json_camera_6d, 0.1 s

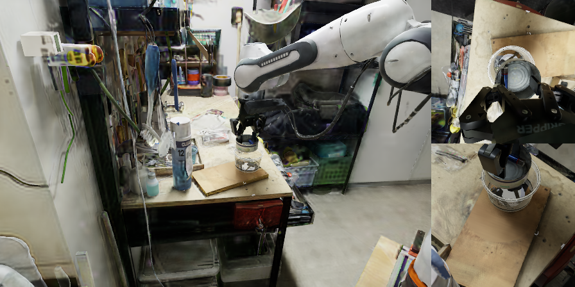R 119 -11 987, -1 90 44, -93 16 -33, 55. Camera 561, 1 -90 -44
{"arm": {"position": [0.119, -0.011, 0.987], "rotation": [0.369, 0.413, -0.832, -0.929, 0.157, -0.334], "gripper": 0.055}}

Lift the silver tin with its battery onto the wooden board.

{"arm": {"position": [0.123, -0.009, 0.987], "rotation": [0.362, 0.414, -0.835, -0.932, 0.154, -0.327], "gripper": 0.063}}
